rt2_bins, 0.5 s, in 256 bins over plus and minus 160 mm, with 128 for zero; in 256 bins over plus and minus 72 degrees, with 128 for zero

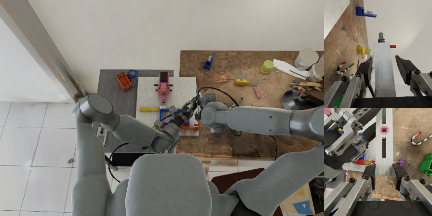R 419 -171 170, 34 -3 -94, 12 -99 8, 28. L 514 -156 154, 77 -63 -8, 18 10 98, 42. Camera -7 4 1229, 40 2 -91, 1 -100 -1

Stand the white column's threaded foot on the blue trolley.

0 128 128 128 128 128 128 255 129 127 128 128 128 128 255
